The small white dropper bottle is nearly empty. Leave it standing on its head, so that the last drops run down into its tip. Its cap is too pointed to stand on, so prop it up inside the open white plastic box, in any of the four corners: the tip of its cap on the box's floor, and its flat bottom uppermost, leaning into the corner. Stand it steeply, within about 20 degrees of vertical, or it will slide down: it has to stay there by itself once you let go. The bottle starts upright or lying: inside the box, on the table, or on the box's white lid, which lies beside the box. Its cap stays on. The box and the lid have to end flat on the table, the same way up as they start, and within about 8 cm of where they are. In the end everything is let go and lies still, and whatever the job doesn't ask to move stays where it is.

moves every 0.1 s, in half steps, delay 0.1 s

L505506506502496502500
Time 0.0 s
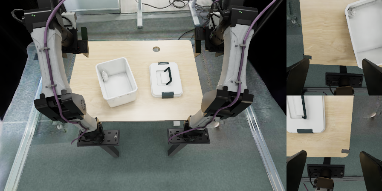C562 R573634374498588547600501502087 L433632372495587549600502506087

L507512511502492504500
L520528526509482509500
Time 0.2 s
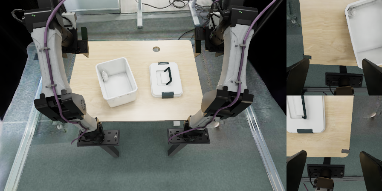C562 R573634374498588547600501502087 L433634372495588548600502506087

L529534538519472514500
L541544551534460519486
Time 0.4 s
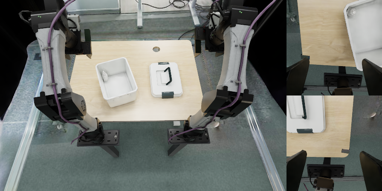C562 R573634374498588547600501502087 L437639374492588546600505508087

L541540561548448522486
L540540569562440521479
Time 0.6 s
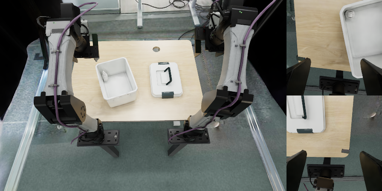C562 R573634374498588547600501502087 L442646375484586549598510514074

L537540575570434516487
L528544572577432511480
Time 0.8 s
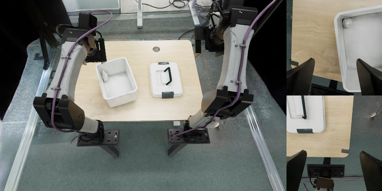C562 R573634374498588547600501502087 L447654378474580554596514525062

L526542568581432509488
L519542557585434505481
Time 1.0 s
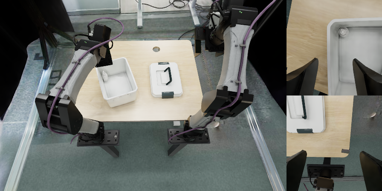C562 R573634374498588547600501502087 L450660381466574558592515535053

L514536549587436502488
L503532538582442501489
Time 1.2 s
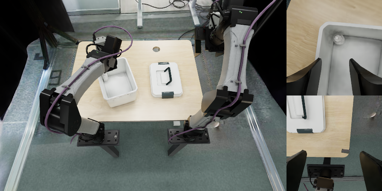C562 R573634374498588547600501502087 L453669383454561564585511551038

L498528528576448501495
L490528521564454502500
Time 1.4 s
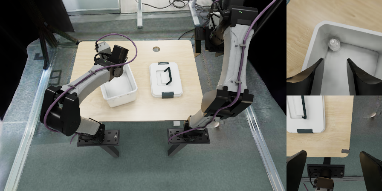C562 R573634374498588547600501502087 L454673383448553567581506559036

L485530515556458503500
L481520516543466504500
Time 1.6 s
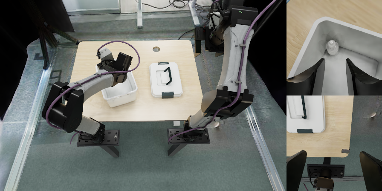C562 R573634374498588547600501502087 L453679384439543567574498567034

L479512514531472505500
L485496511522482504500
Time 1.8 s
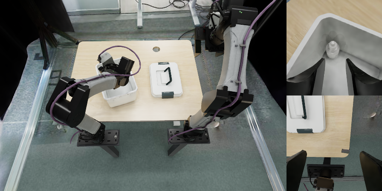C562 R573634374498588547600501502087 L452682385435538566570495572034

L489490507518486504500
L490488501514490503500
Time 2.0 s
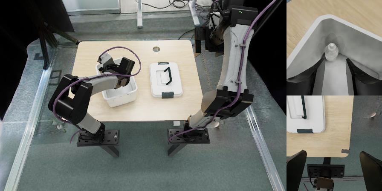C562 R573634374498588547600501502087 L452682386434536566568492573034

L490492499508492505500
L490494497507494505500
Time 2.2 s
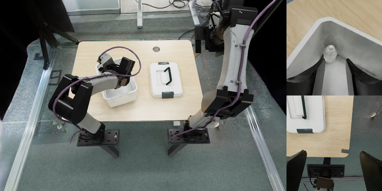C562 R573634374498588547600501502087 L452682386433535566567491573034

L490494497505494506500
L492496497504494504500
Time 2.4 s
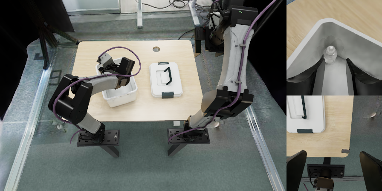C562 R573634374498588547600501502087 L451681386432534565567491574034

L496496498
hold
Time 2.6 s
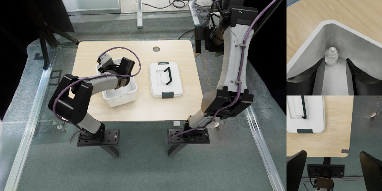C562 R573634374498588547600501502087 L451681386431532565566490575034

hold
hold
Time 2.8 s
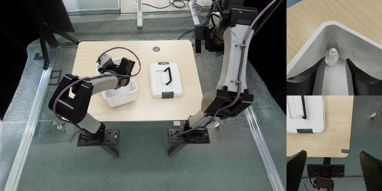C562 R573634374498588547600501502087 L450681386430532564565490575034

hold
hold
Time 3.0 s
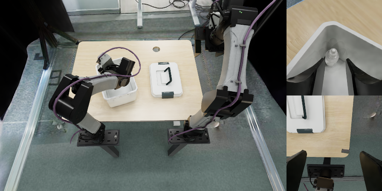C562 R573634374498588547600501502087 L450681386430532564565489575034

L498508502496504502500
L494512505494504503500
L485526513489506507500
L478538520485508509500
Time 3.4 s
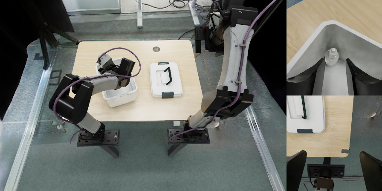C562 R573634374498588547600501502087 L450681386431531565566491575034

L474546524483504510500
L474544526482500506500
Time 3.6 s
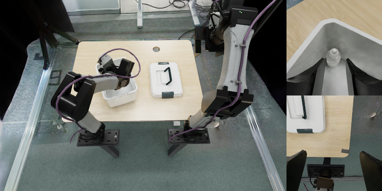C562 R573634374498588547600501502087 L448686387429532563566498575034

L482532526488500503500
L488520525492500501500
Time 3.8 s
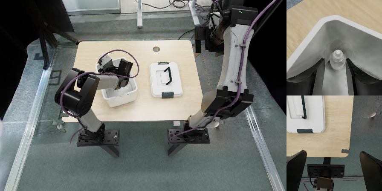C562 R573634374498588547600501502087 L446690387428533561565503576034

L496506522
L495506516494502499500
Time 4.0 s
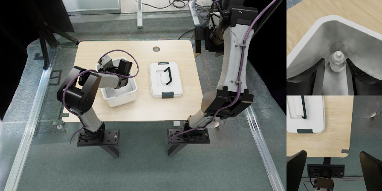C562 R573634374498588547600501502087 L446690389427532561565502576034

L495508510494502499500
L495506508494502499500
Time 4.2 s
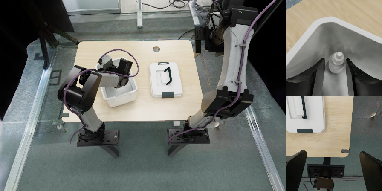C562 R573634374498588547600501502087 L446690389427532561565502576034

L495506507494502499500
L495506507492502499500
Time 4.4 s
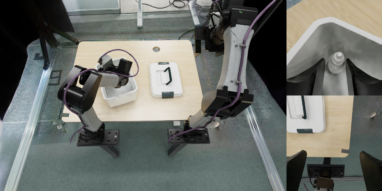C562 R573634374498588547600501502087 L446690390427532561565502576034

L499506506494502499500
L500506504494504499500
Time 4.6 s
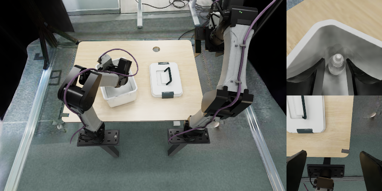C562 R573634374498588547600501502087 L445690390427533560564502577034

L502506500496504498500
L502506498
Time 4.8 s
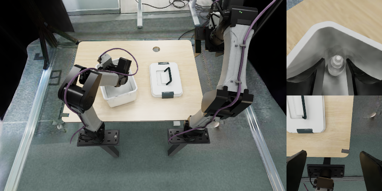C562 R573634374498588547600501502087 L445690391427533560565503576034

L502506498
L502506498
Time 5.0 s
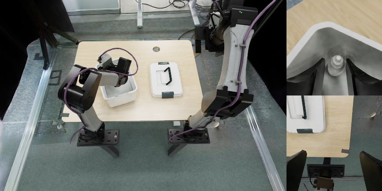C562 R573634374498588547600501502087 L445690391428533561565503576034

L502506496
L502504496
